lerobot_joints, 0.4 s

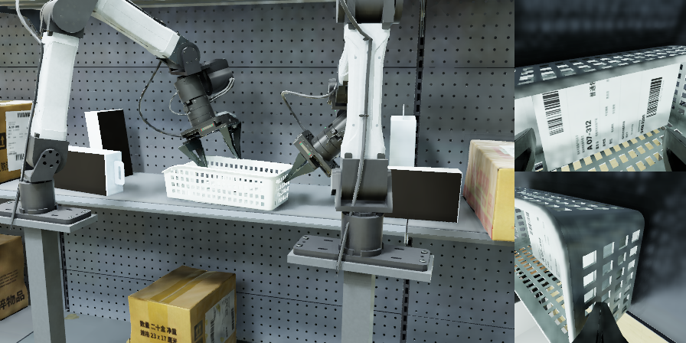R joints 15 95 48 -31 -46 19, 255 -115 65, -4 74 -67, 1 -67 -74, 0. L joints -34 101 71 -45 20 -33, 276 52 87, 1 -41 -91, -8 -91 41, 88. Camera -785 -437 305, 92 35 -21, 35 -94 0
{"right_j1.pos": 15.1, "right_j2.pos": 95.1, "right_j3.pos": 48.4, "right_j4.pos": -30.6, "right_j5.pos": -46.2, "right_j6.pos": 19.2, "right_grip.pos": 0, "left_j1.pos": -34.4, "left_j2.pos": 101.5, "left_j3.pos": 71.3, "left_j4.pos": -45.1, "left_j5.pos": 19.6, "left_j6.pos": -32.7, "left_grip.pos": 90}

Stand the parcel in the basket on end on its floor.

{"right_j1.pos": 15.1, "right_j2.pos": 95.1, "right_j3.pos": 48.5, "right_j4.pos": -30.6, "right_j5.pos": -46.1, "right_j6.pos": 19.2, "right_grip.pos": 0, "left_j1.pos": -36.9, "left_j2.pos": 105.8, "left_j3.pos": 68.2, "left_j4.pos": -39.6, "left_j5.pos": 18.6, "left_j6.pos": -36.8, "left_grip.pos": 90}
